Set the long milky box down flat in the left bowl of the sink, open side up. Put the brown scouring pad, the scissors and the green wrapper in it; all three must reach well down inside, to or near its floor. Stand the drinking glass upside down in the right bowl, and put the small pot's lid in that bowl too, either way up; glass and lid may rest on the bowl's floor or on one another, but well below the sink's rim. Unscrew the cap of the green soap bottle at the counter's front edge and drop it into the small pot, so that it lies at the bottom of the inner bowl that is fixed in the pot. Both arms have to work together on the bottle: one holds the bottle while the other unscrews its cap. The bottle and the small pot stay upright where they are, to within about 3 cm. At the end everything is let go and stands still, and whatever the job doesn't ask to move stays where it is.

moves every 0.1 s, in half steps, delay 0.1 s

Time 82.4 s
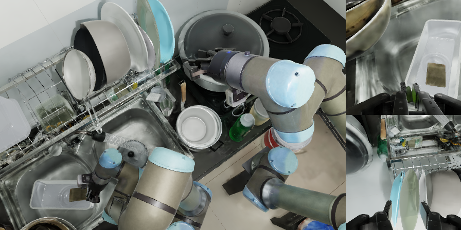C569 R507653352449563558418484446048 L402811270454579460466527590013

L500504493
hold
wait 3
L492510502503498499490
L467534509509490501490
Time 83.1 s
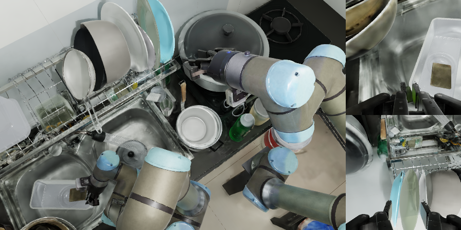C569 R507653352449563558418484446048 L401812268456580459465527590013

L433570516520482502490
L407608520529472503490
L398636517533468503490
L402650510533466503490
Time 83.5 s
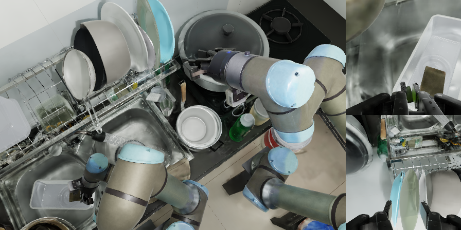C569 R507653352449563558418484446048 L389826271460584464453515587013

L415648504531468502490
L436626500527472502490
L460584497518482501490
L483538497508492502490
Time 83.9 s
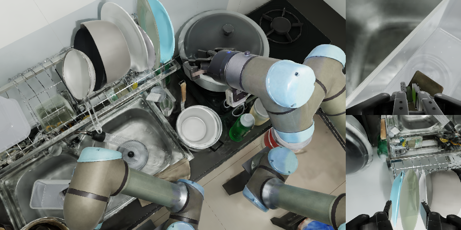C569 R507653352449563558418484446048 L375851272465590473437499578013

L496508500
hold
hold
hold
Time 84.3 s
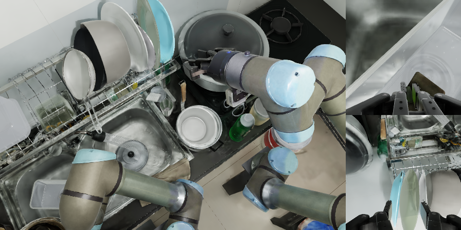C569 R507653352449563558418484446048 L373854272465590474436496576013

L500500500498500499514
L500500500500500500509
L498500499500500500509
hold
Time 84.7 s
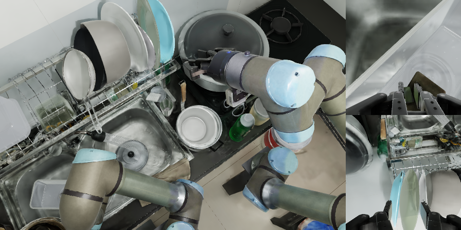C569 R507653352449563558418484446048 L373854272465590474436497576022

hold
hold
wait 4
L499490502498502499500
L499462506496508500500
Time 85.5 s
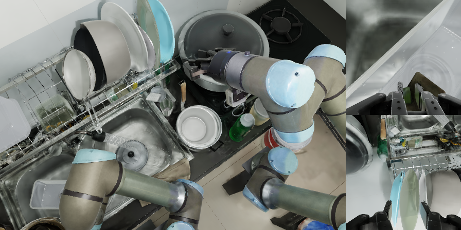C569 R507653352449563558418484446048 L373854272465590474436497576022

L498422511492518502500
L502382517486528504500
L511352518482534503500
L521330519477540503500
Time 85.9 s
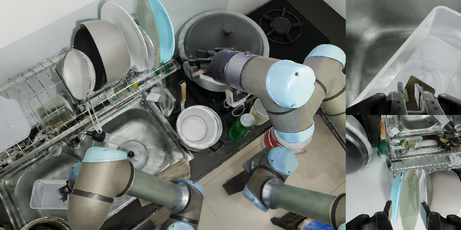C569 R507653352449563558418484446048 L373839273461588473445502584022

L537316517477544503500
L552312514475546504500
L567316509473544503500
L578328501470544504500
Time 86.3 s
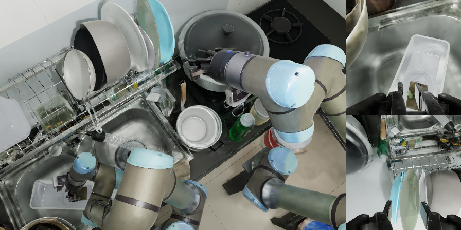C569 R507653352449563558418484446048 L381806276452583472470515594022

L584346495470542504500
L587366490473538503500
L582390490476532502500
L573414487480526502500
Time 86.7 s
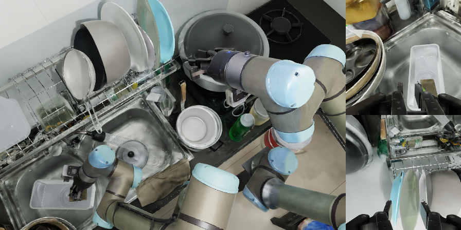C569 R507653352449563558418484446048 L395778275443577470494532595022

L557440489485520503500
L535464492490512501500
L517486498496506500500
L504498500
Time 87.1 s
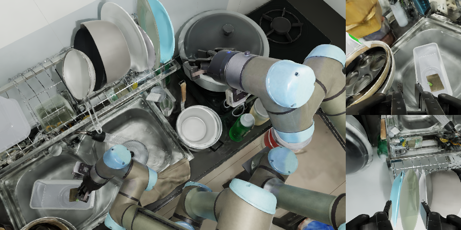C569 R507653352449563558418484446048 L405768273439573470504541591022

hold
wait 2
L504500516500506500500
L518504557502524497500
L542508615503548490500
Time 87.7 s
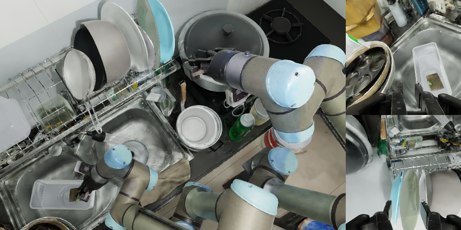C569 R507653352449563558418484446048 L405768275438574472508541591022

L575510669504574486500
L617508709503594483500
L663502729504610486500
L712496732503622488500
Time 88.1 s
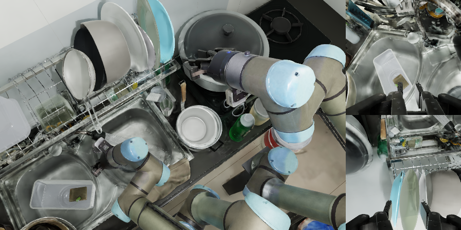C569 R507653352449563558418484446048 L421769306439580504553536577022

L648494644502580492500
L673490628503584495500
L719482625507598495500
L695482606506584497500
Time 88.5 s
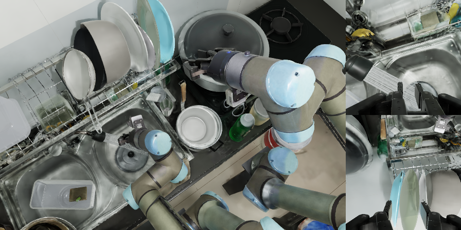C569 R507653352449563558418484446048 L461768341462582543592531523022

L700480574505580499500
L724476556507586500500
L790464550512612500500
L745464515513592498500
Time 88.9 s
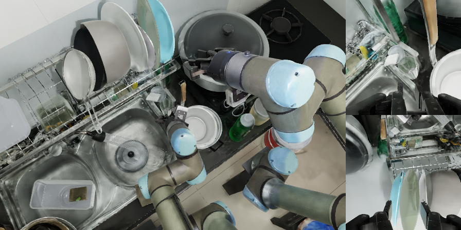C569 R507653352449563558418484446048 L497764352489580559593530478022

L689470497512570500500
L618482492507542500500
L549490496504518500500
L510496499
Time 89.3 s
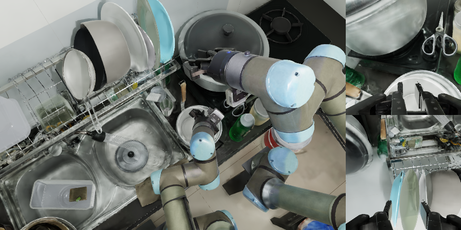C569 R507653352449563558418484446048 L529759352515576563576532444022

hold
hold
hold
L507506508499502497500
L522516529501506487500
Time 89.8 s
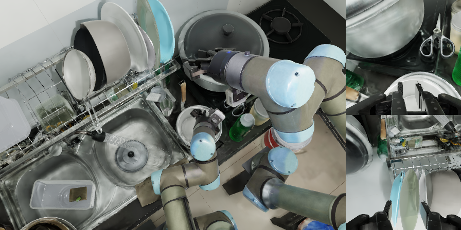C569 R507653352449563558418484446048 L529759352515576564576532444022

L543532557502514473500
L560544576504520461500
L567552583507522453500
L569554577509524449500
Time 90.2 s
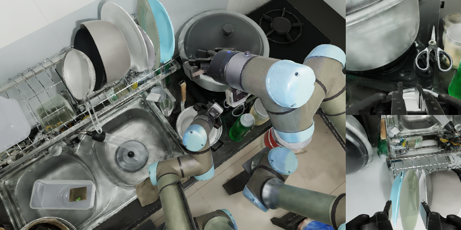C569 R507653352449563558418484446048 L537765362534570563575520437022

L562552561507524448500
L549546543506522455500
L538536527505516464500
L522522513504510477500
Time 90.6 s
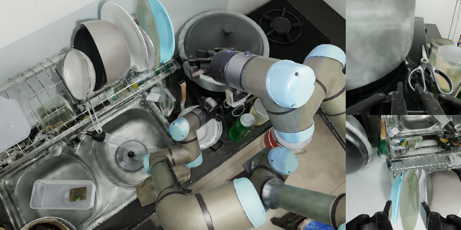C569 R507653352449563558418484446048 L548774373562552558568500427022

L509510505502504489500
hold
hold
hold
